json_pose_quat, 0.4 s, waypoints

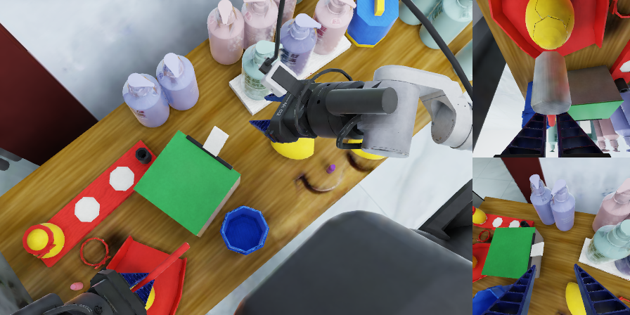R 341 -219 264, 63 30 -71, 29 -95 -15, 56. L 261 152 163, -1 -48 -88, 100 -3 0, 14. Camera 173 -1 1135, 15 -14 -98, -68 -73 0
{"right": {"position": [0.341, -0.219, 0.264], "rotation": [0.123, -0.918, -0.110, -0.360], "gripper": 0.056}, "left": {"position": [0.261, 0.152, 0.163], "rotation": [0.172, 0.696, 0.675, -0.176], "gripper": 0.014}}

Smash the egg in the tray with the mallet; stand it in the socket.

{"right": {"position": [0.348, -0.265, 0.276], "rotation": [0.031, -0.886, -0.061, -0.459], "gripper": 0.057}, "left": {"position": [0.260, 0.152, 0.162], "rotation": [0.170, 0.697, 0.674, -0.175], "gripper": 0.000}}
